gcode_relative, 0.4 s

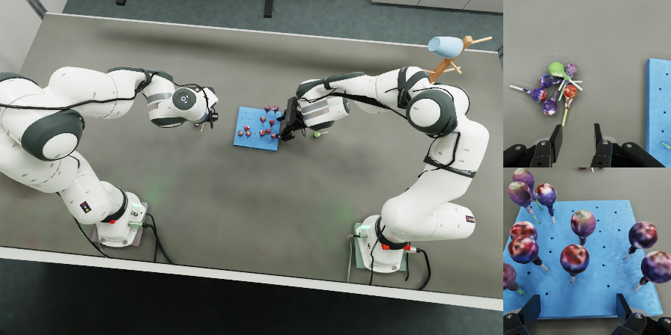R 430 -83 21, 5 67 -74, 100 -7 1, 84. L 390 230 112, 33 -1 -94, 7 -100 4, 39. Camera -200 -5 1206, 34 2 -94, 9 -100 2

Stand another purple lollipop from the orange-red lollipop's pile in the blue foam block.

T1 G91 G1 X0.0 Y-0.2 Z0.0 A0.0 B0.0 C0.0 S84.9
T2 G91 G1 X-4.6 Y30.8 Z-28.2 A3.9 B-11.8 C2.1 S39.9
